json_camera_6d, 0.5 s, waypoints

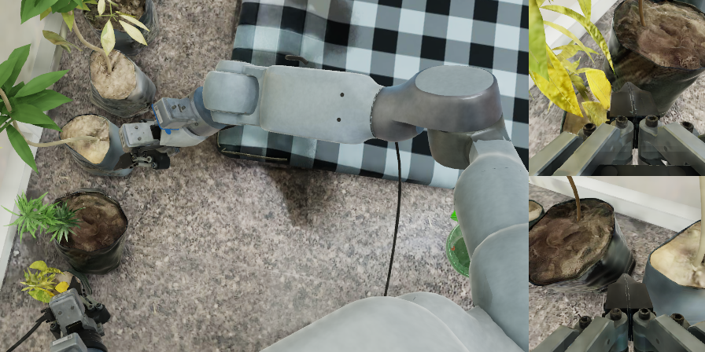R -261 -14 1223, -73 39 57, -33 -92 21, 0. L -326 179 1182, -31 -54 78, 91 -39 9, 0. Camera 1329, 0 -23 -97
{"right": {"position": [-0.261, -0.014, 1.223], "rotation": [-0.605, 0.033, -0.796, -0.326, -0.922, 0.210], "gripper": 0.000}, "left": {"position": [-0.326, 0.179, 1.182], "rotation": [-0.257, -0.745, -0.615, 0.915, -0.393, 0.094], "gripper": 0.000}}

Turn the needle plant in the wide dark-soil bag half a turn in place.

{"right": {"position": [-0.298, 0.015, 1.269], "rotation": [-0.607, 0.030, -0.794, -0.327, -0.920, 0.215], "gripper": 0.000}, "left": {"position": [-0.343, 0.154, 1.235], "rotation": [-0.256, -0.744, -0.617, 0.913, -0.395, 0.097], "gripper": 0.000}}
